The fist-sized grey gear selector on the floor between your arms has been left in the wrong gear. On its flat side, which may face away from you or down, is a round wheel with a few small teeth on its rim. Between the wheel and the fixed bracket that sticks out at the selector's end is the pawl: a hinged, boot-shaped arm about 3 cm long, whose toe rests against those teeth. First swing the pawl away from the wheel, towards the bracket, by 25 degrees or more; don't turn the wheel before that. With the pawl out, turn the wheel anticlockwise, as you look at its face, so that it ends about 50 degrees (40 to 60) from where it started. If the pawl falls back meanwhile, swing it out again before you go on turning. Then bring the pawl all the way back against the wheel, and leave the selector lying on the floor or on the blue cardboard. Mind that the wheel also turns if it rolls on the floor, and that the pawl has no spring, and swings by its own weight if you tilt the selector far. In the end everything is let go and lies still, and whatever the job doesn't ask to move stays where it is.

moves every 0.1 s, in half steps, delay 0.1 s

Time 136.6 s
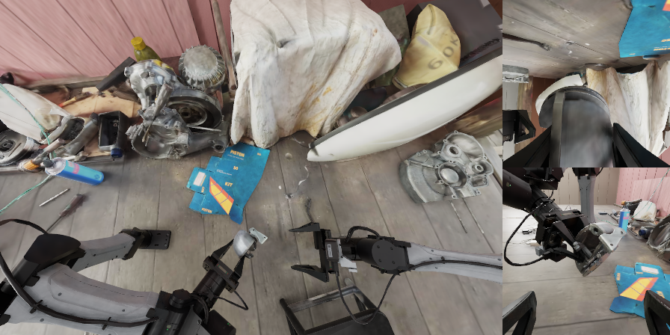C571 R525622233400501494494492600088 L484635238555548568422502562044

R502510507 L498490506507498498490
R502508507 L498490506507498498490
R502508507 L498490506507498498490
R503508505 L498490506507498498490
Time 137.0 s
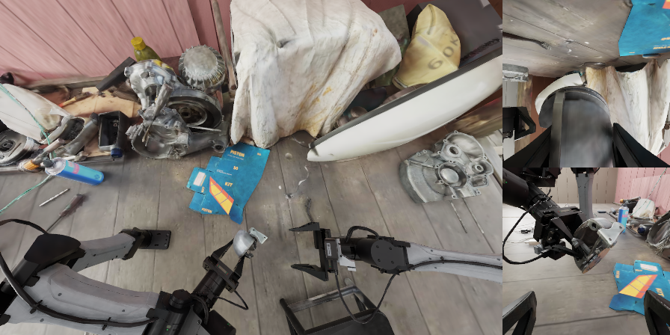C571 R525623233400501495495492600088 L484635238555548568422502562044

R503506505 L498490506507498498490
R503506505 L498490506507498498490
R503506505 L498490506507498498490
R503506505 L498492506505498497490
R503506505 L499494504
R503506505 L499498502
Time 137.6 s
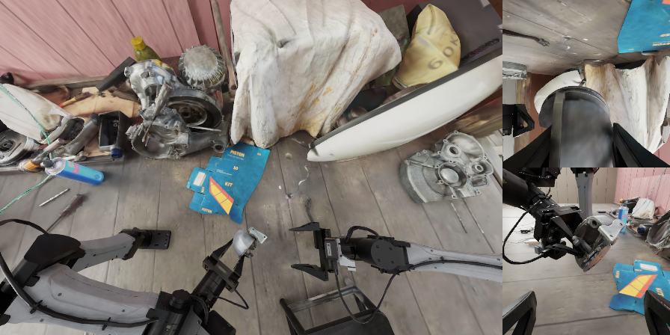C571 R525623233400501495495492600088 L484634238555546570421502561044

R501508504
R501508504
R501506504
R501506504
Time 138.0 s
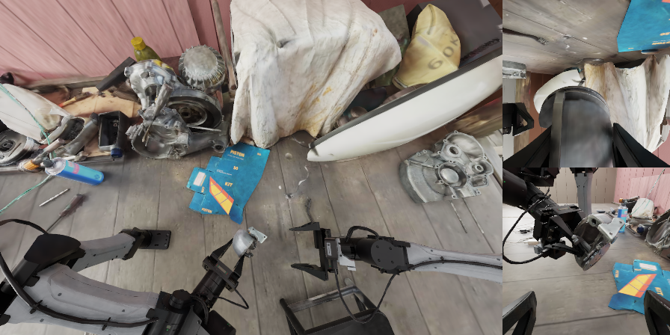C571 R525623234400501496496493600088 L484634238555545570421502561044

R501506504
R501506502
R501506502
R501506502 L498516501489500510490
R501504504 L497530503476498519490
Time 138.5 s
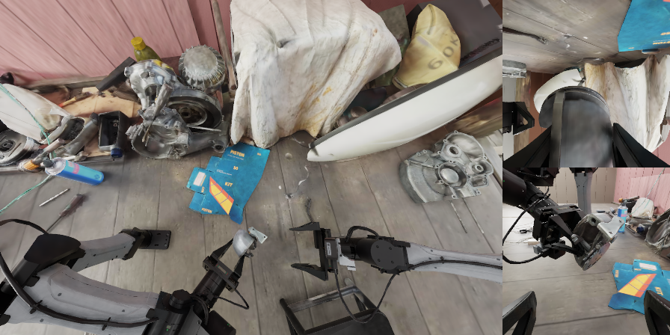C571 R525623234400501496496493600088 L484634238555545570421501561044

R501504504 L498542501465496524490
R501504502 L504550499453494521490
R501504502 L502558499449490522490
R501504502 L499562498448488523490
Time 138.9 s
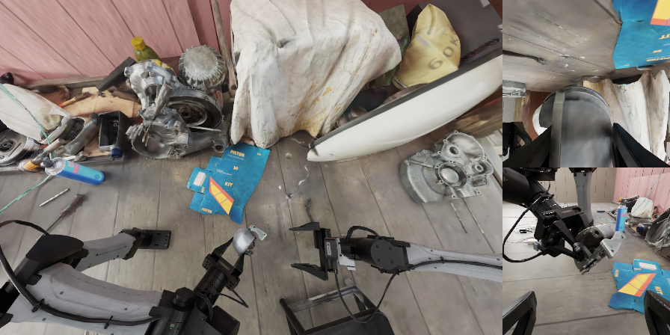C571 R525624234400502496496493600088 L483639239547562563420499561044

L498562493448484523490
L496562491446482523490
L495562488445478521490
L493562488445476521490
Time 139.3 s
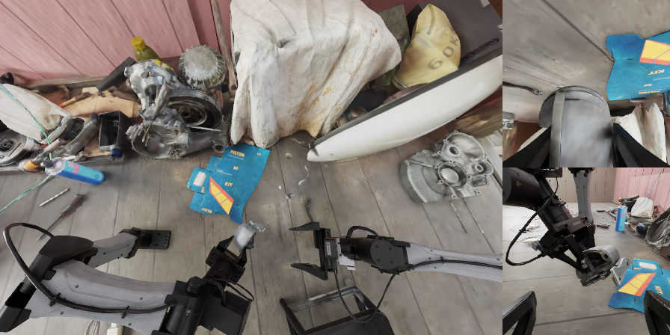C571 R525624234400502496496493600088 L482647239534579552416501554044

L491562485445476521490
L491562485445474521490
L488562482445472521490
L487562480445472521490
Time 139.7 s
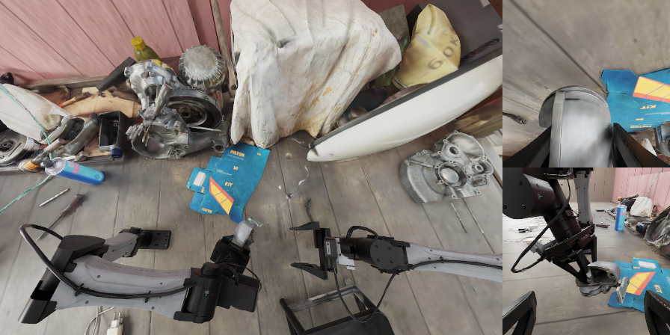C571 R525624234400502497496493600088 L481655239520590538410502544044

L485562477445470521490
L486560476445468521490
L488558474443466518490
L491552473446468517490
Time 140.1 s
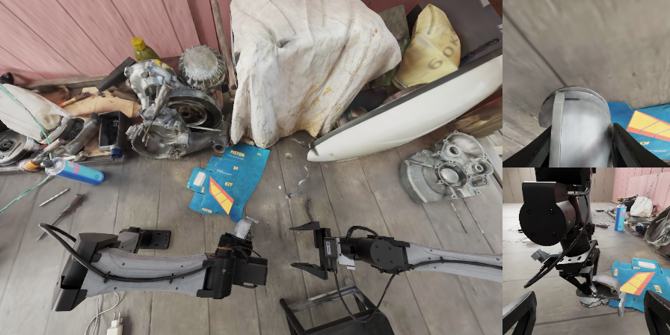C571 R525624234400502497497493600088 L480663238508597522405501531044

L491538471453474512490
L498530470463482507490
L499524471470488502490
L500526475475490502490
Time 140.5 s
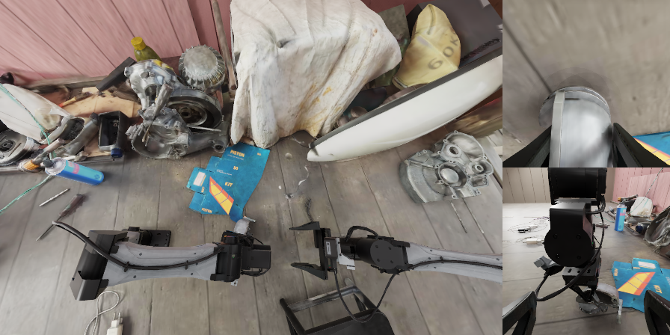C571 R525624234400502497497493600088 L481668237505599512403502523044

L497530479479492503490
L491536481480492505490
L486540484481492507490
L480542482481492509490
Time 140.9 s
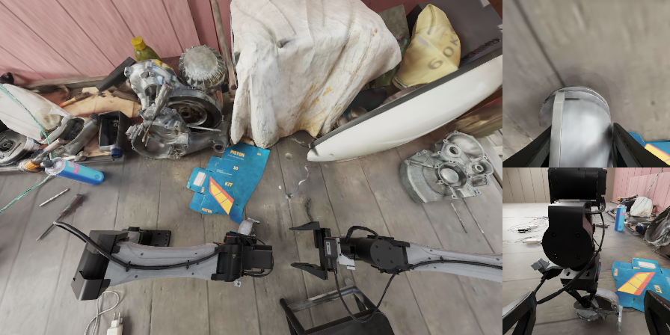C571 R525624234400502497497493600088 L484669236510599511403507523044

L476538483480492511490
L476532483480494511490
L476528483480494511490
L476526483480494511490
